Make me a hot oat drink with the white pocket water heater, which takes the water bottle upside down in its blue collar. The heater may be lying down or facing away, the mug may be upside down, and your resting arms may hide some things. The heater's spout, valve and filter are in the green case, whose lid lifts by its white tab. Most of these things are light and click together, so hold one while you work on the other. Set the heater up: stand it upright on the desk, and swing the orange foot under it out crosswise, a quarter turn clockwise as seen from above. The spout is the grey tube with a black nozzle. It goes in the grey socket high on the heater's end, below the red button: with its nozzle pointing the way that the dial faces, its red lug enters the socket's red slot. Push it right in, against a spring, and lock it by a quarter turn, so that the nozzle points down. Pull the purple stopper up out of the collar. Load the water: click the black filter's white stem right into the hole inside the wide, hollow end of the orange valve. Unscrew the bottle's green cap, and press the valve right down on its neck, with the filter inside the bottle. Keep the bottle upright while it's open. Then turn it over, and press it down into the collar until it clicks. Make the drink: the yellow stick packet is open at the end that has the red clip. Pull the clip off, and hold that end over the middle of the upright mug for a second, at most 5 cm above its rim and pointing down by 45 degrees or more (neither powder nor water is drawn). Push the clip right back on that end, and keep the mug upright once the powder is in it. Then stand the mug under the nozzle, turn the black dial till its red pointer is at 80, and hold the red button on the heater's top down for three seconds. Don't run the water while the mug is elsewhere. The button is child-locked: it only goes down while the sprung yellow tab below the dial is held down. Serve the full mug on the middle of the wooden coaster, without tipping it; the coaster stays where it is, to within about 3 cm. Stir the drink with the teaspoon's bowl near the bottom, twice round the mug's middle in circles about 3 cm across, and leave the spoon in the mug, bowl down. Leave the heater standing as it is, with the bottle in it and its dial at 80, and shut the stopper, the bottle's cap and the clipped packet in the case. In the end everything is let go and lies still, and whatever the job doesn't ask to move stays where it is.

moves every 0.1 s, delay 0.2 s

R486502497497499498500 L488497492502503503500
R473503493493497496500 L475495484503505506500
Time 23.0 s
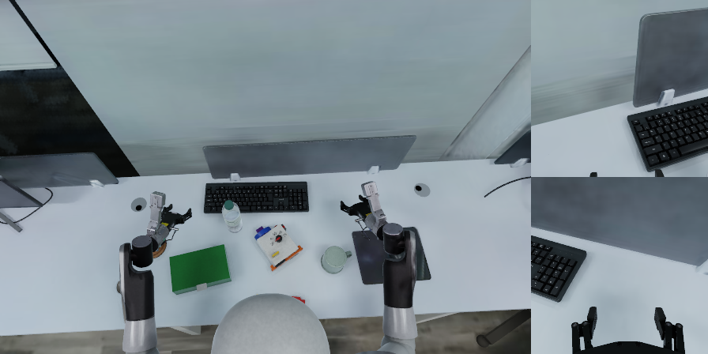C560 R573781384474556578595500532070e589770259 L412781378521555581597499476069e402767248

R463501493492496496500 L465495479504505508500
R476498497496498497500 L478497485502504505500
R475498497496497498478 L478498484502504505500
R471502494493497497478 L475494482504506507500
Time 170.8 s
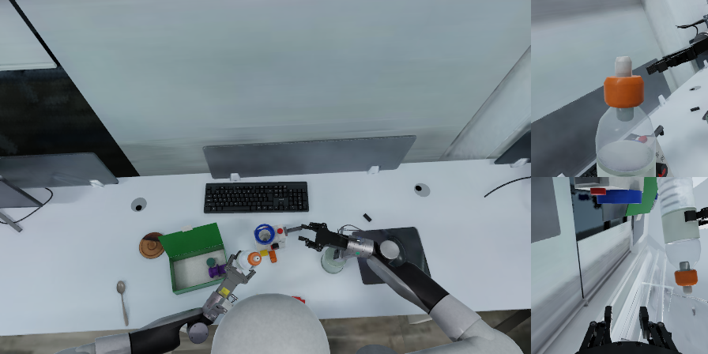C560 R522748341404500527473500404033e623723257 L479768327559500581571548449057e374733248

L501482507512505515490
L501485508512505515490
L501484508513504514490
L502485509513504514490
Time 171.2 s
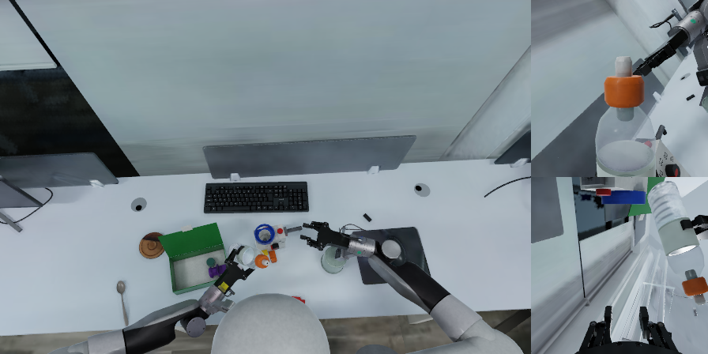C560 R522748341404500527473500404033e623722257 L480762329565500576555570453057e373729249

L502486509513504515490
L501485509514503515490
L501485509514503514490
L502485508514502514490
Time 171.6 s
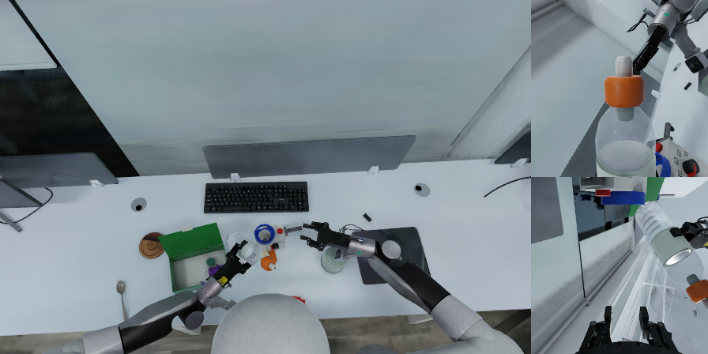C560 R522748341404500527473500404033e623722257 L481758332569501573538585464057e372727249

L501485509514501514490e500499500
L502485509514501513490e500500500
L502486509514501513490
L502487509514501513490
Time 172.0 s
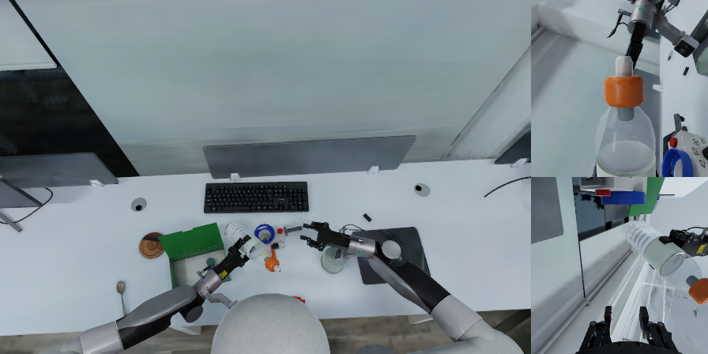C560 R522748341404500527473500404033e623722257 L483753335571500570518596481057e372725250

L502485510514500513490
L502486511514499514490
L504485511515499514490
L504485511515498513490
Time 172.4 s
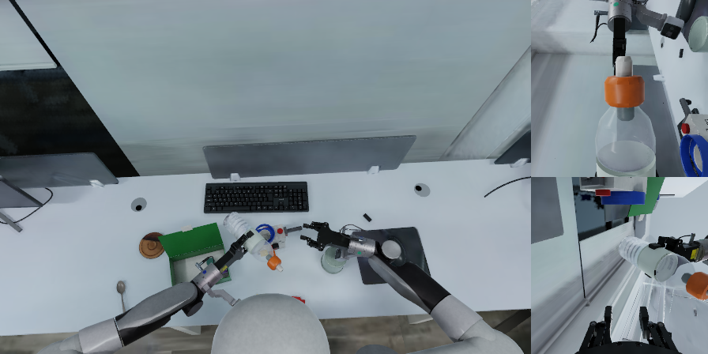C560 R522748341404500527473500404033e623722257 L484748339571502570495600503057e373725253

L504486511514498513490
L504487511513498513490
L504486511514497513490
L504488511514496513490
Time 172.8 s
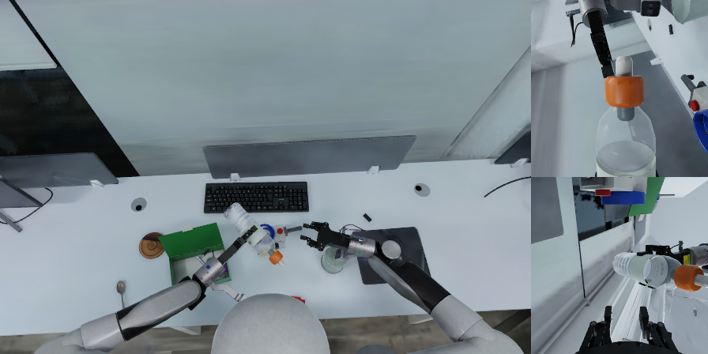C560 R522748341404500527473500404033e623722257 L485744343569502572475594522057e374725256

L505490510513496513490
L505492508512496514490
L505494508512496514490
L505495507512495514490
